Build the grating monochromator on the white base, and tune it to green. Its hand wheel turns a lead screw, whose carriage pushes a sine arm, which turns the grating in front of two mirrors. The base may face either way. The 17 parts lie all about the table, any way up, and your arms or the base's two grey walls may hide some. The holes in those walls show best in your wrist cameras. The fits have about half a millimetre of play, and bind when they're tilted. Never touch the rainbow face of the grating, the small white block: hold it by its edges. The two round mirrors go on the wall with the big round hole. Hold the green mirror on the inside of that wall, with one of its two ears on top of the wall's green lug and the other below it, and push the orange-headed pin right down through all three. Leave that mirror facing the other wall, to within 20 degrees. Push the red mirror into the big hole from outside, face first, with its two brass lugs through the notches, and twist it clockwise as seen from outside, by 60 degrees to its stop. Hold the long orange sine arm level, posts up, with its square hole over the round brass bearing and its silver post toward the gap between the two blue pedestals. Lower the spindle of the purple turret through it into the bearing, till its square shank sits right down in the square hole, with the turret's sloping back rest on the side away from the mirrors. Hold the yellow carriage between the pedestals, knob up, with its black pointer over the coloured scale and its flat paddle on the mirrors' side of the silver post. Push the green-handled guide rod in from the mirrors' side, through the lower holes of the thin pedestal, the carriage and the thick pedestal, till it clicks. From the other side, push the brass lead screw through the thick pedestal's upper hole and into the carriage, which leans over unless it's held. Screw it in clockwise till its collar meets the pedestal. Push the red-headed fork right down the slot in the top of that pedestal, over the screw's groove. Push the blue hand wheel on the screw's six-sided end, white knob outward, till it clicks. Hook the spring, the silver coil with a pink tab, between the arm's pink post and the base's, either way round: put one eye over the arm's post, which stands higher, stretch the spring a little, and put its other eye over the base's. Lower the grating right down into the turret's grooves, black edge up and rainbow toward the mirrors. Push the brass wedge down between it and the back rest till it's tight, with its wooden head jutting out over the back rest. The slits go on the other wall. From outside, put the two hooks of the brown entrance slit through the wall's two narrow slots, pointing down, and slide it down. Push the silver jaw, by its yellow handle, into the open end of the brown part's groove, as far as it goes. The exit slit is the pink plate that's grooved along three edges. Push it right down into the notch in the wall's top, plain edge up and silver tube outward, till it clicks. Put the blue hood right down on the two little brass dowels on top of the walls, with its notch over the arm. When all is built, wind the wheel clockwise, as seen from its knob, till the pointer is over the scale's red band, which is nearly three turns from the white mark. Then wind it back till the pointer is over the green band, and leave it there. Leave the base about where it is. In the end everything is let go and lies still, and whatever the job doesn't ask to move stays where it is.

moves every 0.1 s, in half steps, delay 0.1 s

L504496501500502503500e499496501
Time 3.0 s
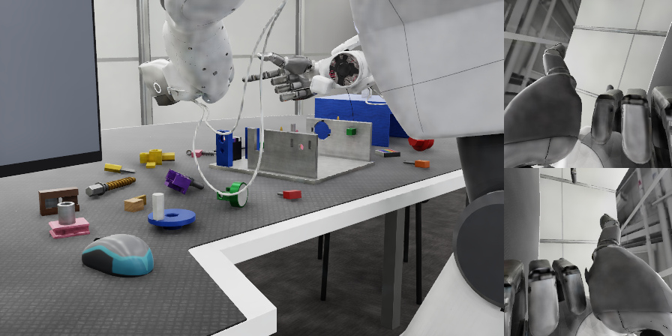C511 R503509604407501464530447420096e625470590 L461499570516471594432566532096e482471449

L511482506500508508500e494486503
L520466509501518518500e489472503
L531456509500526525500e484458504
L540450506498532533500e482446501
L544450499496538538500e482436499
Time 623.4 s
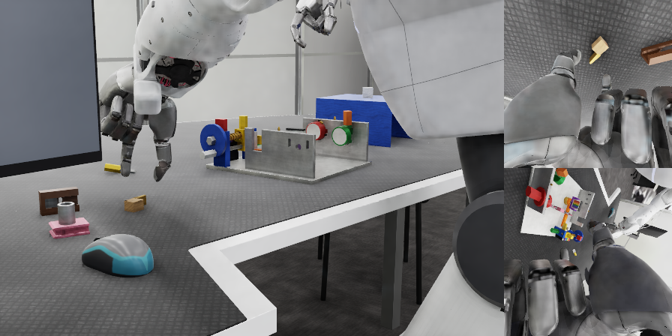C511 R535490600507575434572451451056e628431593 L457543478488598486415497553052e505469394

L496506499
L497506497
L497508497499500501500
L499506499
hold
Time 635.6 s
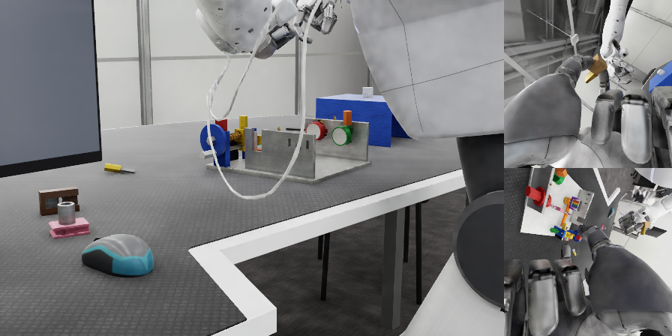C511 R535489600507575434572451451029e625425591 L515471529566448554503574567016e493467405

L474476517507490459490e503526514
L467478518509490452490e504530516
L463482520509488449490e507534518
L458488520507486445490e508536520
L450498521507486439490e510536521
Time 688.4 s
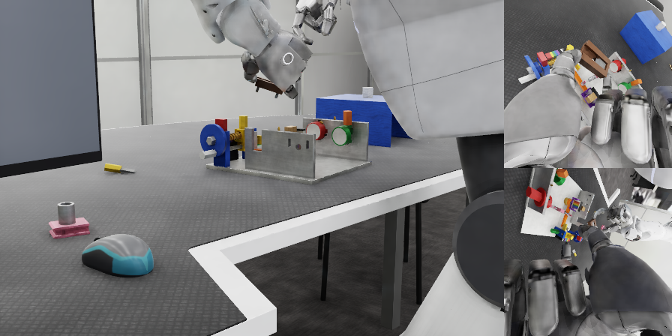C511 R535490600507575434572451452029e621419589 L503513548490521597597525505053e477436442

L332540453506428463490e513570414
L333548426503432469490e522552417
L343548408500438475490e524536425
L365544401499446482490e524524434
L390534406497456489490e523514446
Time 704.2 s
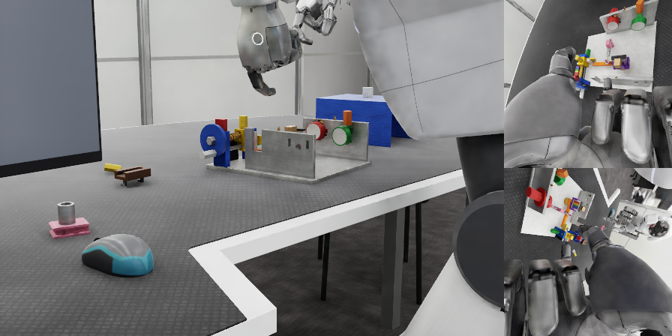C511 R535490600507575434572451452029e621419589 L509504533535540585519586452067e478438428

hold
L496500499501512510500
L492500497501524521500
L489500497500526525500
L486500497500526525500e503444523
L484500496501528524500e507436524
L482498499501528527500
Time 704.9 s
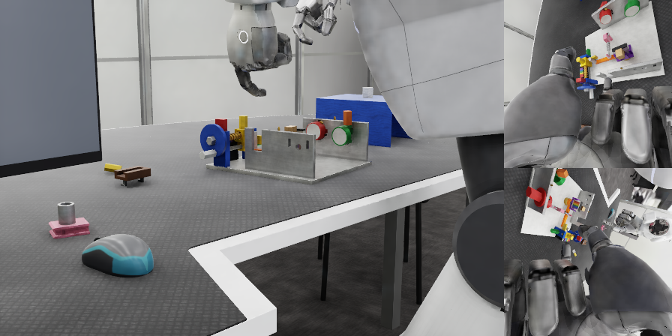C511 R535490600507575434572451452029e621419589 L507505532544547576491587451067e479430431

L480500497501528527500
L479500496501528524500
L477500497501528524500e515442527
L475502497500528525500e521434535
L472500497501526527500
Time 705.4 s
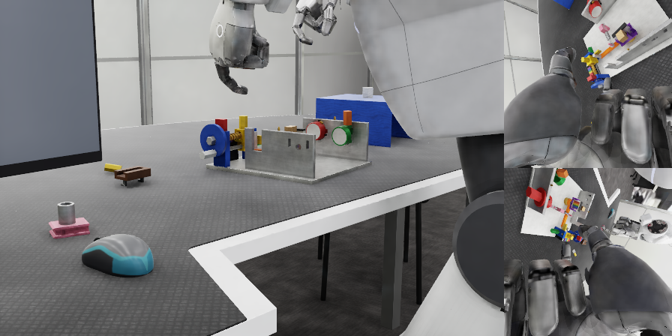C511 R535490600507575434572451452029e621419589 L502505531551558564459582459067e481418436

L473502496501526524500
L484502499500516514500e517460528
L483502500500514514500e521456535
L475502497500522520500
L480502497499518516500
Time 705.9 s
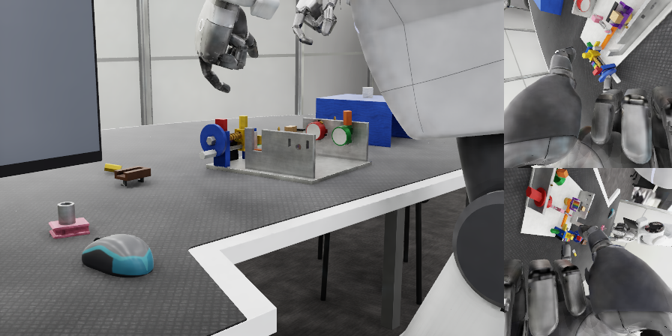C511 R535490600507575434572451452029e621419589 L496506530551567554438572470067e486407443

L480504497500516514500
L475506497500520517500e517474528
L477504497500518517500e518472530
L479504499500518517500
L475506497499518516500
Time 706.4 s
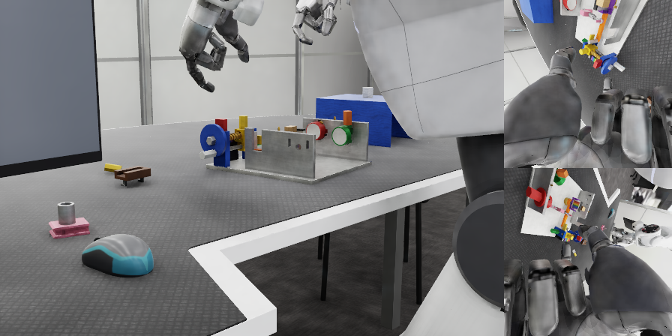C511 R535490600507575434572451452029e621419589 L491507529549574546423562482067e489402448

L475506497499518516500
L475506497499518516500
L475506497499518516500
L475506497499518516500
L486504497499512510500
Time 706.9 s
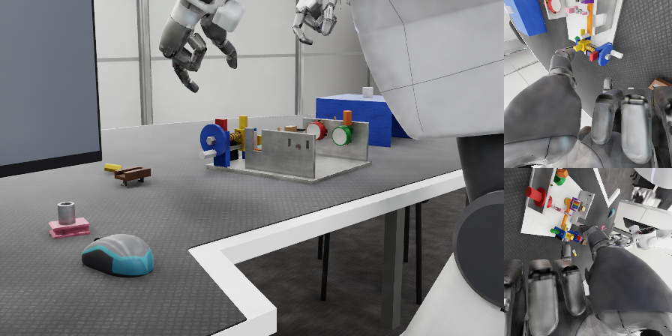C511 R535490600507575434572451452029e621419589 L484509528544582537413549495067e490401451

L486506497499510510500
L477508497499516513500
L473510496499518516500
L482506496499512510500
L483506497499510510500
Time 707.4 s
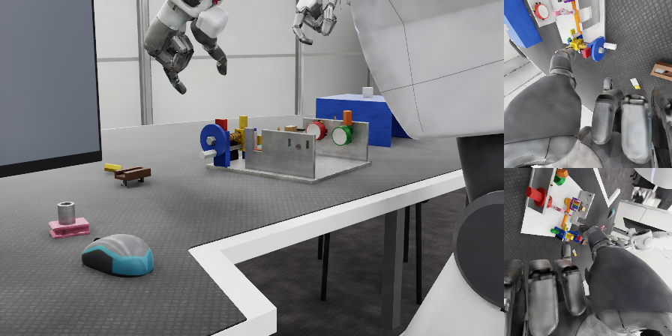C511 R535490600507575434572451452029e621419589 L479511527539587531408539506067e491400454

L477508497499514513500
L473510496497516514500
L479508496497512511500
L482508496497512511500
L476510496497514511500
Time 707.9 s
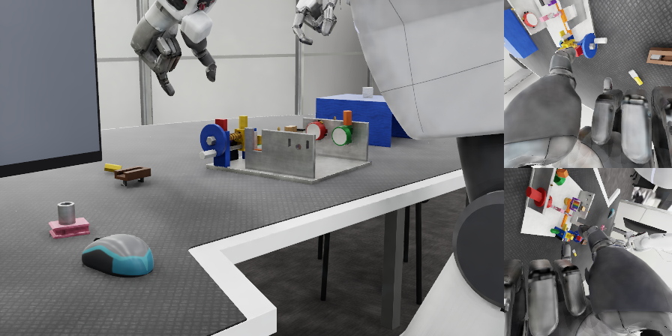C511 R535490600507575434572451452029e621419589 L473513526533591525406529517067e492401458

L475512494497516511500
L479510496497514511500
L479510496497512511500
L476512496496514513500
L476514496496514513500
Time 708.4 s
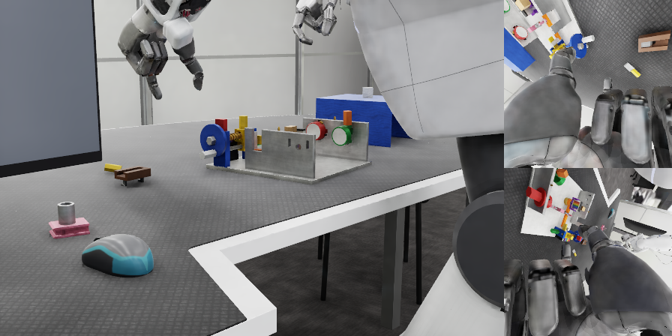C511 R535490600507575434572451452029e621419589 L467516525526595518406520529067e492402461

L476512496497514511500
L477512494497512511500
L477514494496512513500
L477516494494514511500
L476514493496514510500
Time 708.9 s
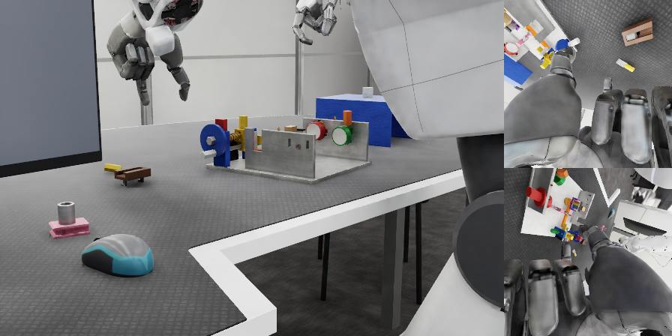C511 R535490600507575434572451452029e621419589 L460519523517598512409511540067e492404465

L482510496497508508500
L484512496497508508500
L480516494496510510500
L480518494496510510500
L480518494496512510500
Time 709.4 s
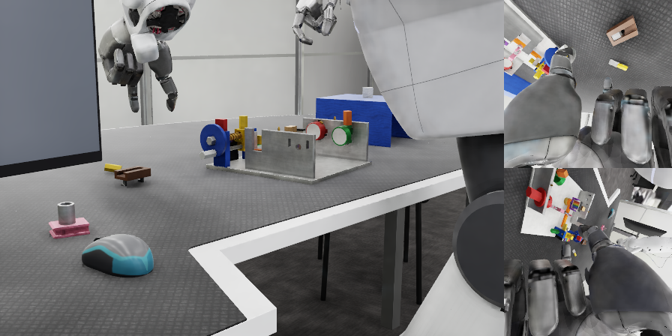C511 R535490600507575434572451452029e621419589 L455523522509599507412504548067e491407469

L480518494496512510500
L484520496496508507500
L487524496497506506500
L487524496497506506500
L490524496497506506500
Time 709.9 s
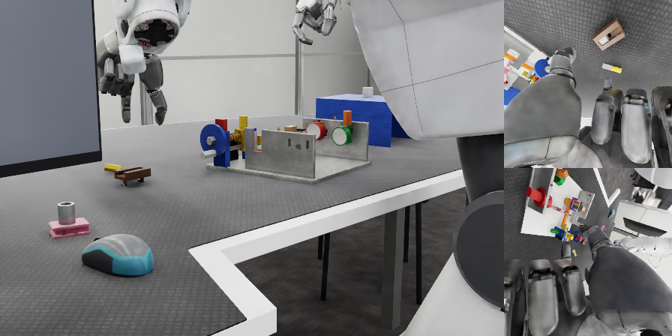C511 R535490600507575434572451452029e621419589 L450528520502600504416500555067e490412473

L492522497499506504500
L492518497499504504500
L492516497497504503500
L492516497497504503500
L494514497
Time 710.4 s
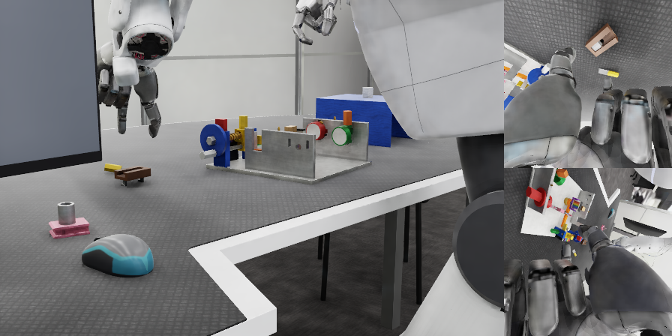C511 R535490600507575434572451452029e621419589 L448533520499600502419498558067e489416475

L496512499500502503500
L499512499
L499512499
L497510500
L499510501
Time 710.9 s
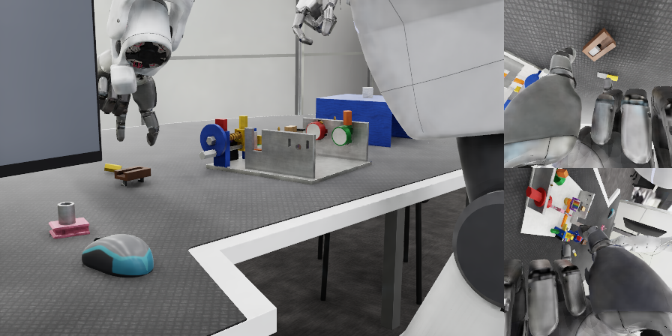C511 R535490600507575434572451452029e621419589 L447537519497600501419497559067e488419476

L500508500
L499508499
L499508499
L500510500
L499508501
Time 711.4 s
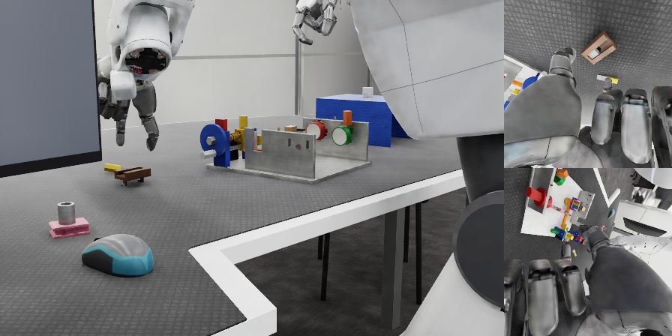C511 R535490600507575434572451452029e621419589 L447539519497600501420497559067e488421476

L499508501
L499508499
L499508499
L499508499
L500506500
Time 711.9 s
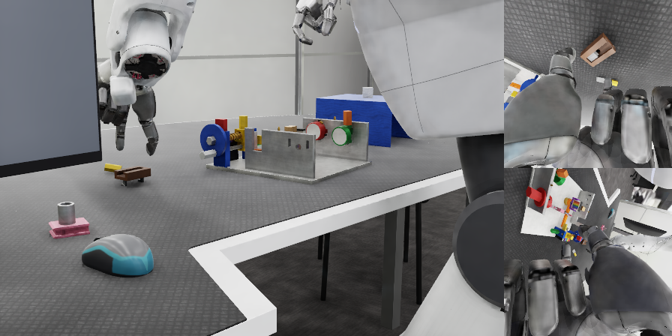C511 R535490600507575434572451452029e621419589 L446541519497600501420497559068e487422477

hold
hold
hold
L499508501499502501481
L497514503500502503481
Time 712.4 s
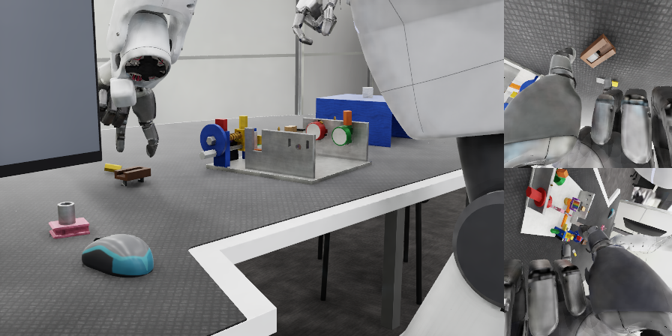C511 R535490600507575434572451452029e621419589 L446542519497600501420497559063e487423477

L499514501500502503492
L499512501
L499510501
L499510501
L499510501500500503500
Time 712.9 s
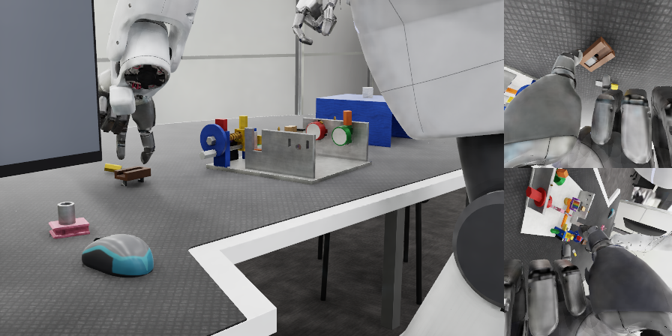C511 R535490600507575434572451452029e621419589 L446545519496600501420496560050e487426478

L500510503
L500510503
L500508500
L500508500
L500508500
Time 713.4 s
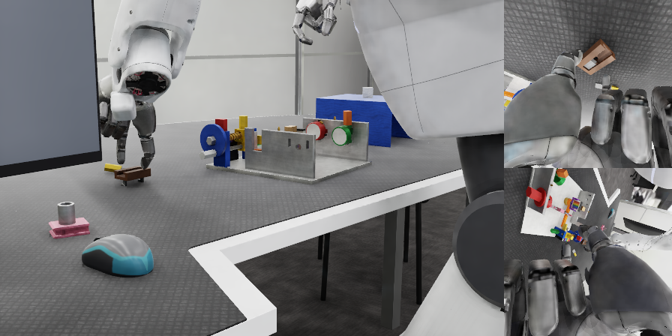C511 R535490600507575434572451452029e621419589 L446547520495600501420495560050e487429479

L500508500
L500508500
L500504500
L500504500
L499508501
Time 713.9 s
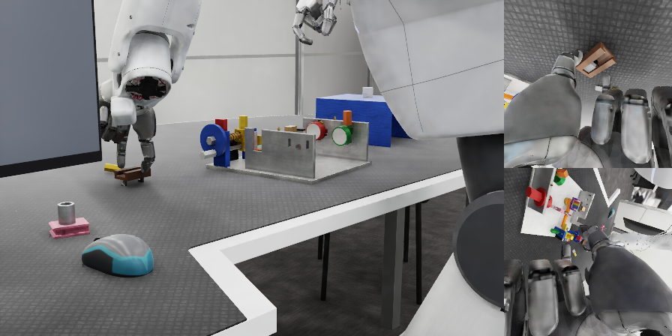C511 R535490600507575434572451452029e621419589 L446549520495600501420495560050e487430479

L500510500
L500508500
L500504500
hold
hold
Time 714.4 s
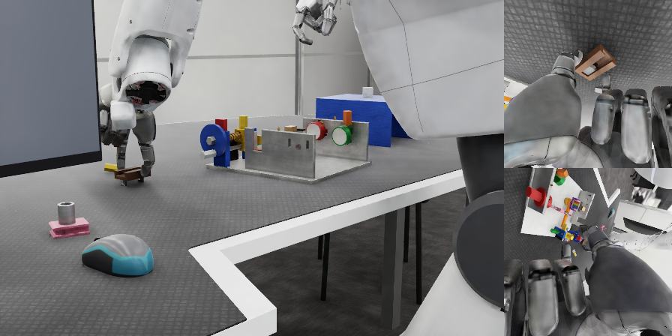C511 R535490600507575434572451452029e621419589 L445551520495600501420495560050e486432479

hold
hold
L500500500500502500471
L500500500500502500471
L500500500500500500491
L500500500500500500492
L500500500500500500492
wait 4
L500488500
L500476500
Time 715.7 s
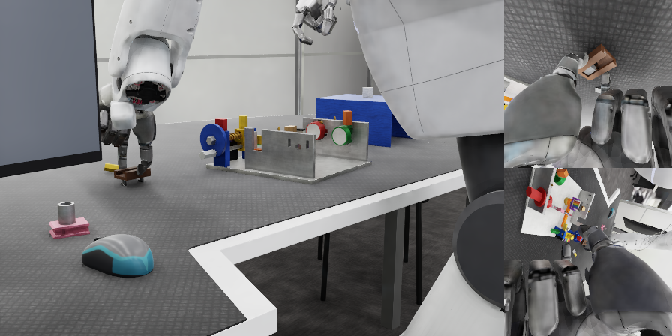C511 R535490600507575434572451452029e621419589 L446550520495600501421495561033e486431479

L499470501
L500472500
L500476500
L500476500
L500474500
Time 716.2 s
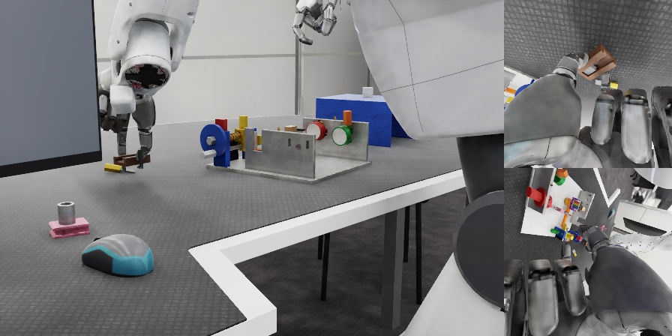C511 R535490600507575434572451452029e621419589 L446544520495600501421495560032e487425478

L499472501
L500470500
L500476500
L500488500
hold
